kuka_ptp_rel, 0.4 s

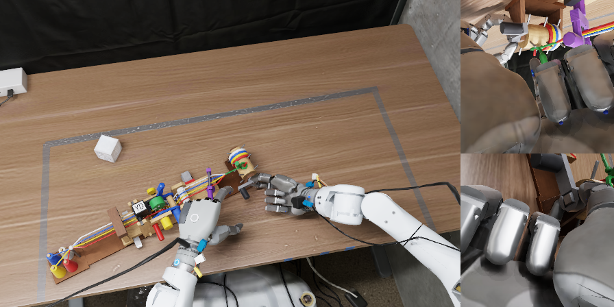R joints -49 -49 -29 -109 105 -33 -36, 503 -72 63, 38 92 -4, 4 2 100, 21, tips -60 -148 231, -57 -177 232, -30 -145 134, -9 -147 131, 10 -153 122. L joints 77 34 27 -122 59 8 5, 423 5 96, 34 -49 -80, 93 9 35, 77, tips -72 124 225, -72 217 225, -30 153 127, -9 155 123, 10 160 115. Camera 47 80 1131, 46 -9 -88, -19 -98 0

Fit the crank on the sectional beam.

R: PTP_REL {A1 0.29, A2 0.29, A3 -0.07, A4 0.34, A5 -0.14, A6 -0.10, A7 0.04}
R: GRIP(0.0)
L: GRIP(79.6)
